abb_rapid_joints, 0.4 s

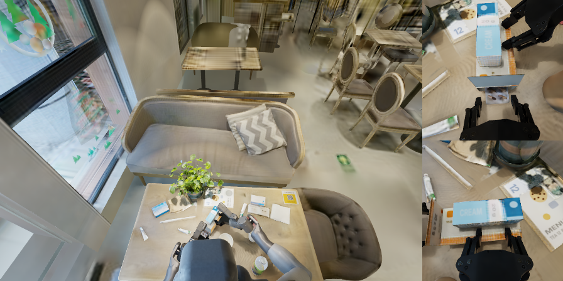R joints 19 33 -46 -89 25 34 16, 452 -52 67, 45 56 -70, 78 -62 0, 45. L joints 14 14 26 -108 -2 45 -6, 362 48 42, 58 -38 -73, -55 -84 0, 56. Camera -54 9 1356, 69 -2 -73, -4 -100 0
T_ROB_R: MoveAbsJ [18.5,33.0,-46.3,-88.9,24.8,33.9,16.4], vmax, fine, tool0;
T_ROB_R: g_MoveTo 44.8;
T_ROB_L: MoveAbsJ [14.5,13.9,26.5,-107.6,-1.9,45.1,-5.8], vmax, fine, tool0;
T_ROB_L: g_MoveTo 56.3;

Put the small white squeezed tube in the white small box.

T_ROB_R: MoveAbsJ [18.5,32.9,-46.5,-88.7,24.7,34.4,16.2], vmax, fine, tool0;
T_ROB_R: g_MoveTo 44.1;
T_ROB_L: MoveAbsJ [20.6,10.0,15.6,-121.6,-4.8,59.9,-0.2], vmax, fine, tool0;
T_ROB_L: g_MoveTo 38.1;
